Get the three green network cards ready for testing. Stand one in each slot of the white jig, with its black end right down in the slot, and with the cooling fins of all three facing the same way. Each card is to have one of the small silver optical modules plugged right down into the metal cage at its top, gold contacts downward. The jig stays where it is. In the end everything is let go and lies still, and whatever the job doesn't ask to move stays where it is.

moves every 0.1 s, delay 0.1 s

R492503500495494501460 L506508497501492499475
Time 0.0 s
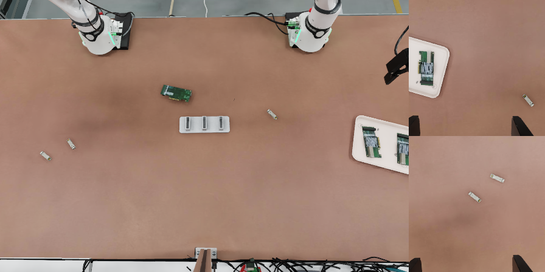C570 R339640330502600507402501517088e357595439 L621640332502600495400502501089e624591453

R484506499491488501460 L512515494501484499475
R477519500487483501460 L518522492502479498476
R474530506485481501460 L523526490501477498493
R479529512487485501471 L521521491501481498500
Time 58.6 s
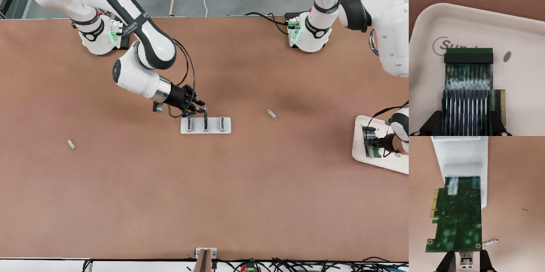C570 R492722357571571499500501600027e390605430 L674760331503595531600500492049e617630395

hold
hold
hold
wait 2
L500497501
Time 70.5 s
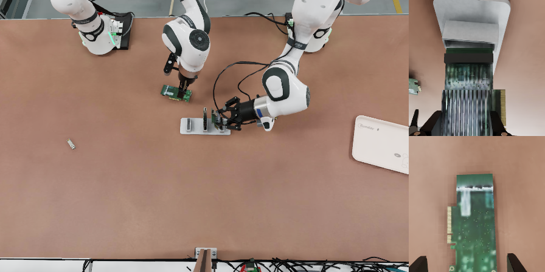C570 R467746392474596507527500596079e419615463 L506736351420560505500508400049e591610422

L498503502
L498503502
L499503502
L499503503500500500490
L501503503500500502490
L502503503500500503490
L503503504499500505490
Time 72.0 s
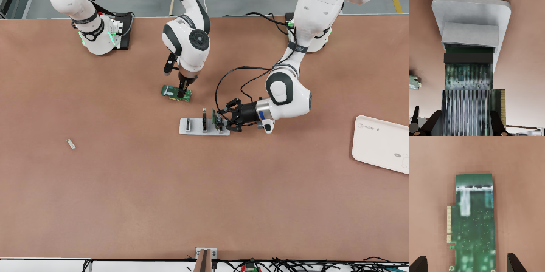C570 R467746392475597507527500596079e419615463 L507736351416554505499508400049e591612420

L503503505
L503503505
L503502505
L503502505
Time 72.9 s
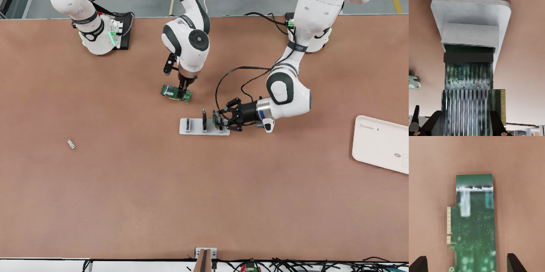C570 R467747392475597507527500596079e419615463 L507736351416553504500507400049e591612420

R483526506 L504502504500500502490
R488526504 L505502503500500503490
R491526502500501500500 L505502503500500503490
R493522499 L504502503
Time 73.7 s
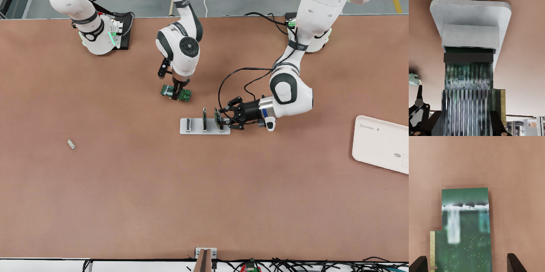C570 R460758396477597509528498596079e420615462 L508737352413548502501505400049e593611420

R498515493 L504504501499500507490
R498513492 L504505500499500507490
R499511492 L502505499499500508490
R499509492 L502505499499500508490
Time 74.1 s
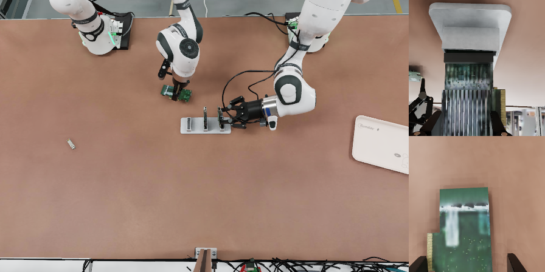C570 R460760396476597509528498596079e421616462 L510737354410543501501504400049e594612418

R499509492 L501505498499500508490
R499509492 L500504497498500508490
R499508492 L499502497498500508490
R500506493 L498500495498500508490
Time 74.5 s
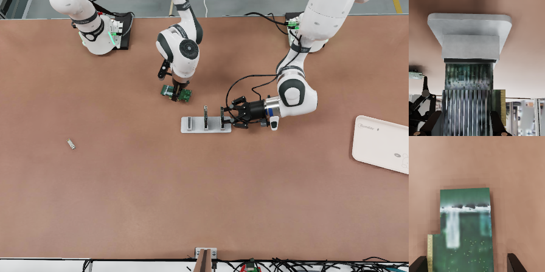C570 R459761396476597508528499596079e421617462 L512739355407538500502503400049e594614416

R502503494 L497498494498500508490
R503500496 L497496493498500507490
R502498498 L496494492498500507490
R500497500 L496495492498500506490
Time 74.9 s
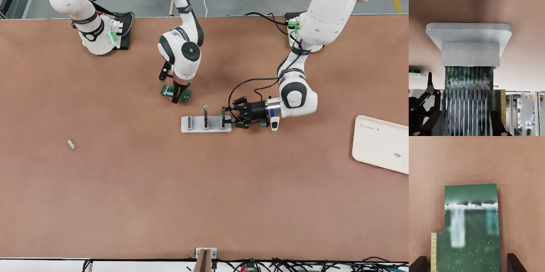C570 R460763394475597507528501596079e423620463 L513741356406533499502502400049e594615414

R499497501 L495494492499500505490
R499497503 L495494492499500504490
R499498504 L495494492499500504490
R499498504 L495494492499500504490
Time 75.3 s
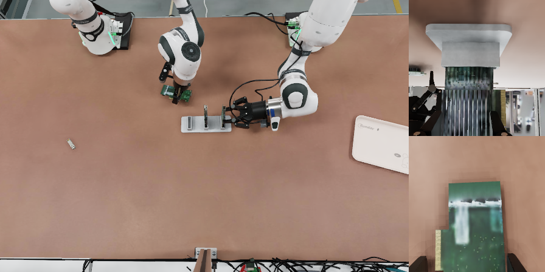C570 R460763393475597506528501596079e424620463 L513741356405532499502502400049e594616413

R499498504 L495495492499500503490
R499498504 L495495492
R500498503 L496496492
R500498502 L497497494
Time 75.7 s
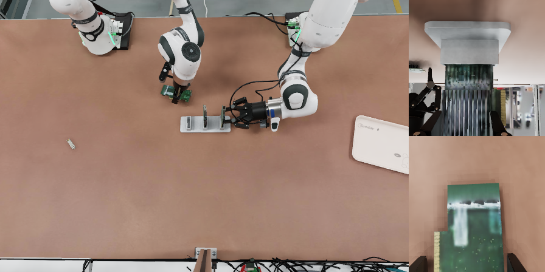C570 R459763394474596507528501596079e424620463 L512740355404529499502501400049e594616412

R501498502 L498499496
R500498502 L500500498
R500498501
R500498501
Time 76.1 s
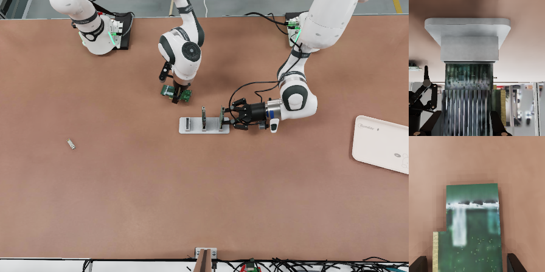C570 R459763394474596507528501596079e424620463 L511739354404529499501500400049e594617412

R500498501
R500498501
hold
hold
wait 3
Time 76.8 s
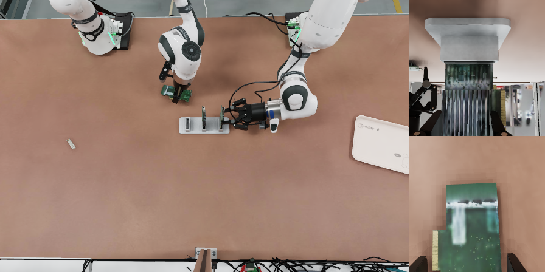C570 R460762394475597507528500596079e423619463 L511739354404529499501500400049e594617412

hold
L501502500
L501504500
L501505500
L500506500
R498502501 L500505500
R497502500 L499504500
R498502500500500500460 L498502500500500500516
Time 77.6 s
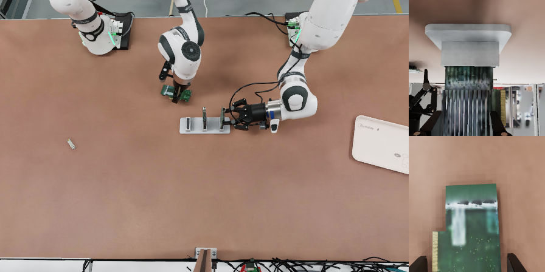C570 R459762394475596507528500596079e423619463 L512741354404529499502501400049e594617412

R499501500500500499460 L498501500499500500516
R500501500500500499460 L498501500499500500516
R500501499500500499460 L498501500499500500511
R501501499500500499460 L498501500
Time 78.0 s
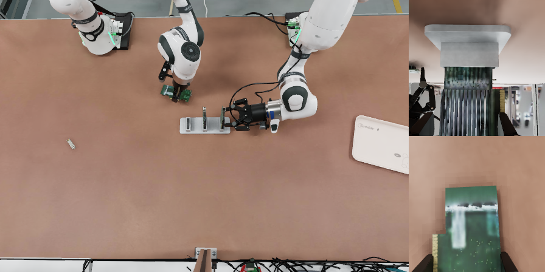C570 R459762394474596507528500596066e423619463 L512741354404529498502501400066e594618412

R501501499500500499460 L498501501
L498501501
L498501501
L499501501
L499500501
hold
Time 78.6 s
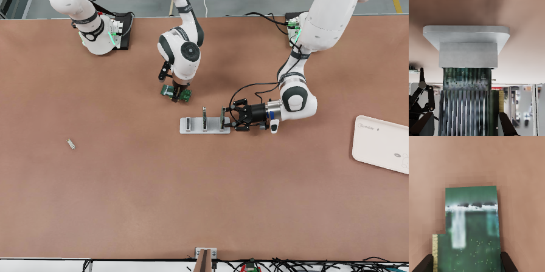C570 R459762394475596508528500596066e423619463 L512741354404529498502501400065e594618411

R501498499
R501496499
R501488499 L505499501
R500480500 L510497501
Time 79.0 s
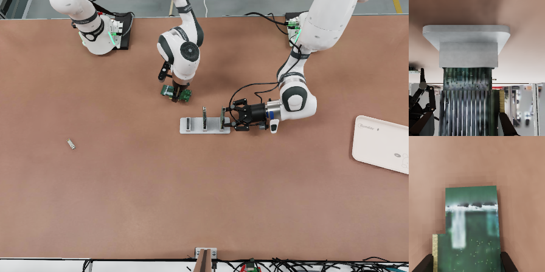C570 R459762394475597508528500596066e422619463 L512741354404529498502500400065e594618411

R502467495499499496490 L518495501
R502456490498498493490 L526492501
R502451488498498491490 L531490503
R503451483497497486490 L539473506
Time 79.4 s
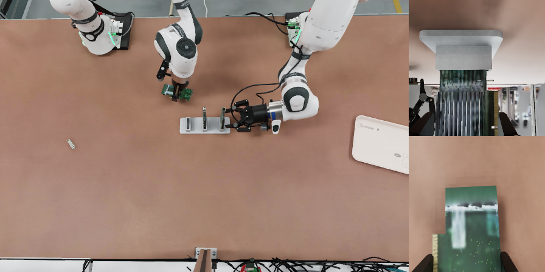C570 R461755391481598507529498596066e418614462 L514742352404529497503500400065e595617411

R505453479496496482490 L544456509501503500500
R506461479496496481490 L545445510
R507468482497497481490 L544440512502501501500
R508474484498497482490 L539443514503500501500
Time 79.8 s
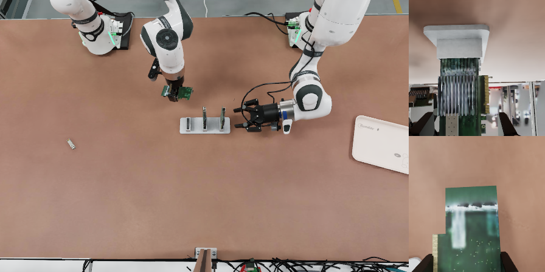C570 R463742384499600503526497597066e407605459 L524734351405530497502498400065e600613414

R511476480498497480490 L528459517504500501500
R515475476498497478490 L518474517505501501500
R517475473497496476490 L511486516505502500500
R518474471497496475490 L508493514505502500500
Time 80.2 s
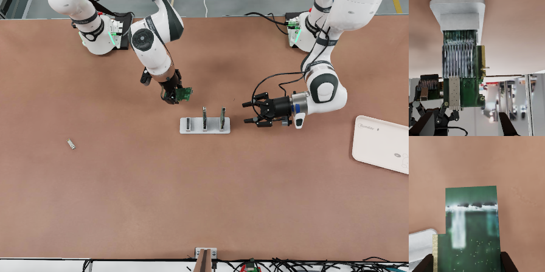C570 R466736377521598501522494597066e399601455 L530724351404529496503497400065e606606420

R519476470497495475490 L508494512504502500500
R520477470497495475490 L508494511504502500500
R523479469497494475490 L508493509503501500500
R527480468497494474490 L506493505
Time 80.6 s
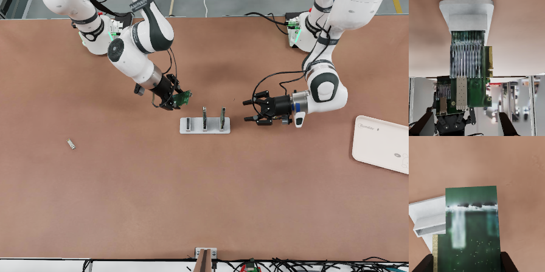C570 R468731368546589499518492598066e395600449 L531724353404529498502499400065e606605421

R530484468498493474490 L504493503
R530489468498493476490 L501496502
R527496472499494482490
R526507477499495488490
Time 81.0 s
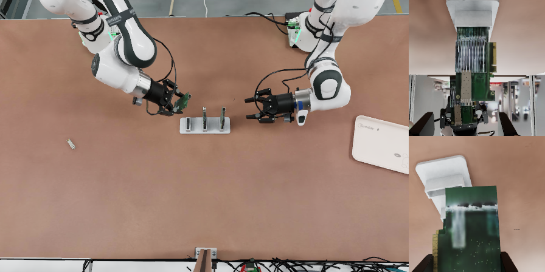C570 R472724360568573499511491599066e393600444 L533722355404529498502501400065e607604423

R526514482500495492490 L499503499
R526518486500495493490 L499503499
R524518487500496494490 L499503499
R521517487500496495490 L499503499
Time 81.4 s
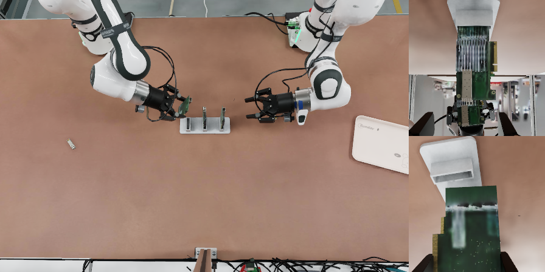C570 R475725357575566499508492599066e396603441 L533721355404529498502501400065e608603423

R520515487500496495490 L499503499
R520513487500496495490 L499502499
R519512487500496494490 L499502499
R518511490501497496490 L499502499
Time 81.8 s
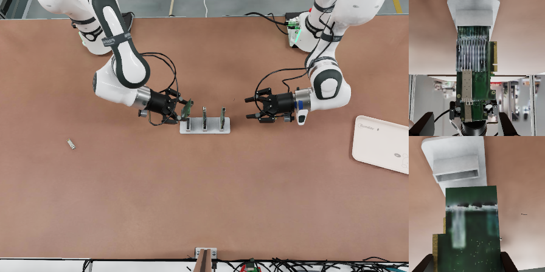C570 R477728355578562500507492599066e399606438 L533721355404529498502501400065e608603423

R516510492501497497490 L499502499
R515508494501497498490 L499502499
R515506495501497498490 L499502499
R514506495501497498490 L499502499
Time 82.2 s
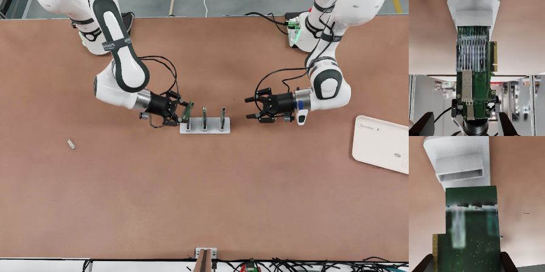C570 R478729354579561500506492599066e400607436 L533721355404529498502501400065e608603423

R514506495501497498490 L499502498
R511507495 L499502498
R508508496 L499502498
R504506497 L499501498
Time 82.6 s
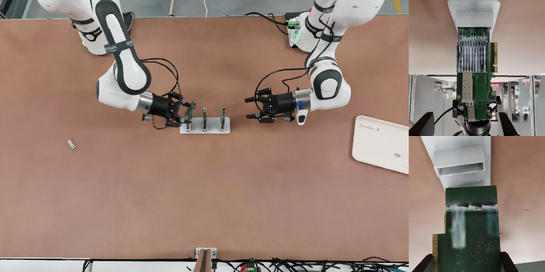C570 R480729353580559502504491600066e402609435 L533722355404529498502501400065e607604423

R502502499 L499501498
L499500498
R499496501
R498495502
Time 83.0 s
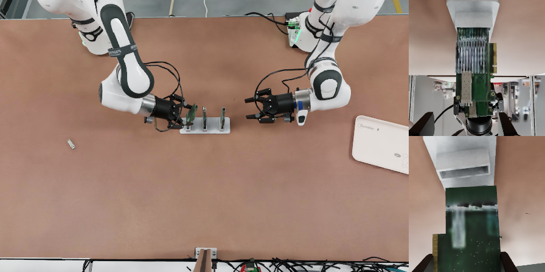C570 R482732352580560503503491600066e404611434 L533722355404529498502501400065e607604422

R498496502
R499496502
R499496503
R499496503
R499496503
R499496503
R498497503
R498498503
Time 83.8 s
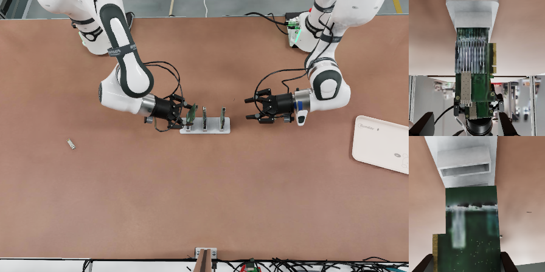C570 R482731352580560503503492600066e404610434 L532722354404529498502501400065e607604422

R498499503
R498500503
R499501502
hold
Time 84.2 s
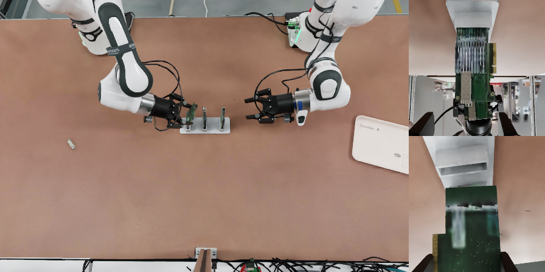C570 R481730352581559503503491600066e403610435 L532722354404529498502501400065e607604422

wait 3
R501506498500498501490
R501510497501497502490
R501513496501496502490
R501516495501495503490
R500517493501495503490
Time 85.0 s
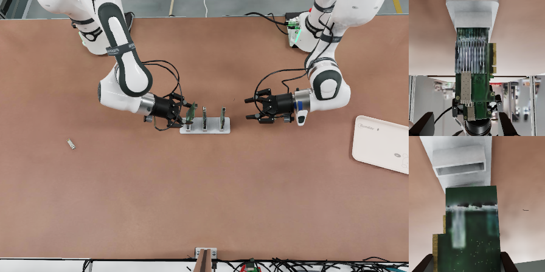C570 R481730353581559503503491600066e403610434 L532722354404529498502501400065e607604422

R500519492500496503490
R500519491500497503490
R501519491500497503490
R502518491500497503490
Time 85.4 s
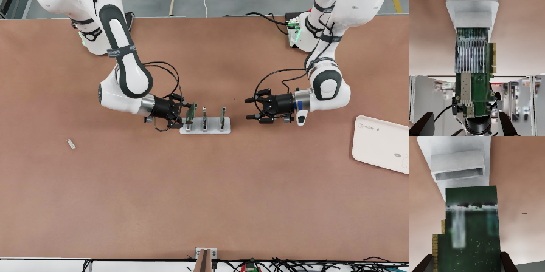C570 R481732353580559505502490599066e404610434 L532722354404529498502500400065e607604422

R502517491500497502490
R502516491500497502490
R502516491500497502490
R502515491499497502490
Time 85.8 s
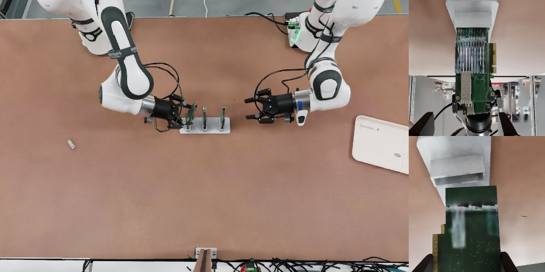C570 R481733353580560505501490599066e404611434 L532722354404529498502500400065e607604422

R502514491499497502490
R502513491499497502490
R502512491499497502490
R502512491499497502490
R502512492499497502490
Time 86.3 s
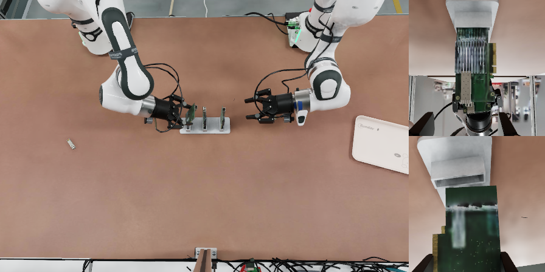C570 R481734353580560505501490599066e405612433 L532722354404529498502500400065e607604422

R502512493500497502490
R501510495
R501506497
hold
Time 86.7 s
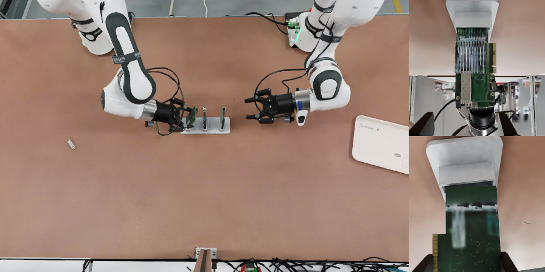C570 R481737351579561507499490600066e407614431 L532722354404529498502500400065e607604422

R500498501
R499498502
R499497502
R499497502
R499497502
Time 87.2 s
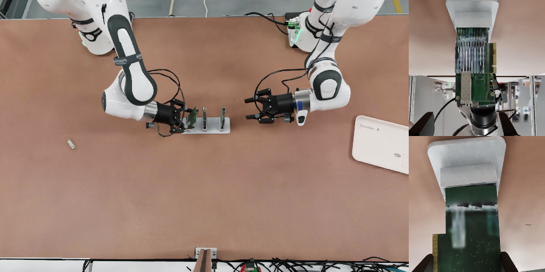C570 R482738351579561507498490599066e408615431 L532722354404529498502500400065e607604422

R499497502
R499498502
R499498502
R499498502
R499497500
R500497498
R500497496
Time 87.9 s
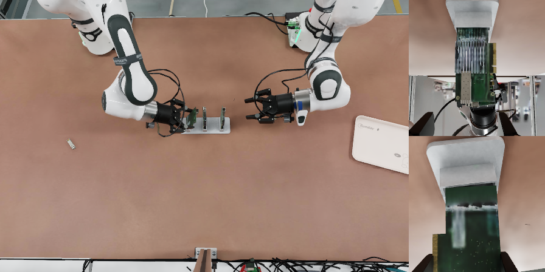C570 R482738351578561508499489599066e408615431 L532722354404529498502500400065e607604422

R501497495
R501497494
R502497494
R502497495
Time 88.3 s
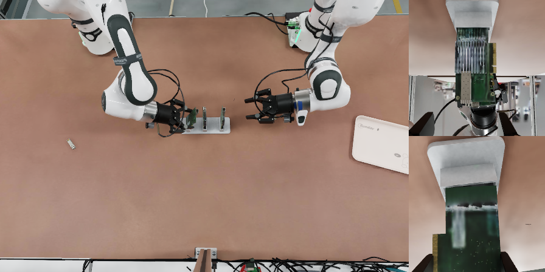C570 R482737351578562508499489599066e407615431 L532722354404529498502500400065e607604422

R503498496
R503498496
R504499496
R504499496
R505500497
R505500497
R505501497
R505502496
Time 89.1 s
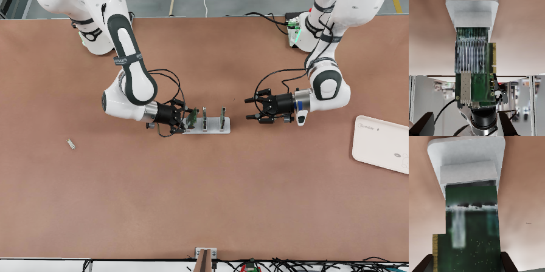C570 R482737351579561508499489599066e407615431 L532722354404529498502500400065e607604422

R504503496
R504503496499501499490
R503504496
R502504497498501497490
R501504497498501495490
R500503497497501494490
R499503498497501492490
R499503499497500493490
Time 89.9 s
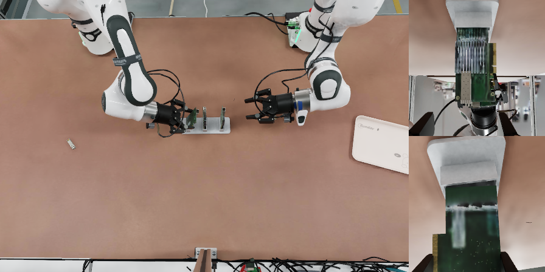C570 R482737350579560507499489599066e407615430 L533722354404529498502500400065e607604422

R500502499497500494490
R502502498497500495490
R502502498497501496490
R503502498497501496490
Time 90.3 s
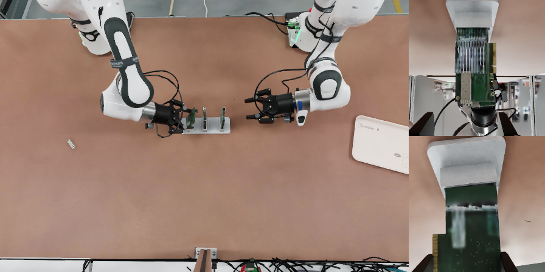C570 R481737351581559508499489599066e407615429 L533722354404529498502500400065e607604422

R502502498497501496490
R502503498498500497490
R501503499
R501503498
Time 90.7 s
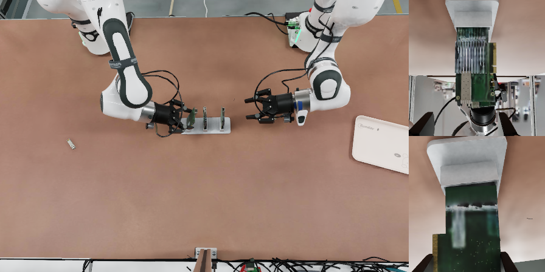C570 R482737350582556506499491600066e407615429 L533722354404529498502500400065e607604422

R501503498
R501503499
R501503499
R501503499
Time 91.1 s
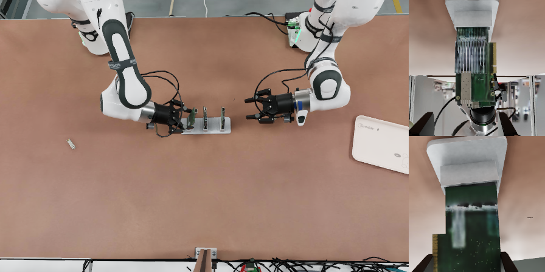C570 R482737350583555506499491600066e407616429 L533722354404529498502500400065e607604422

R500502499499500499490
R499500500499500498490
R497500501499500496490
R495500502499501495490
R494501503499501495490
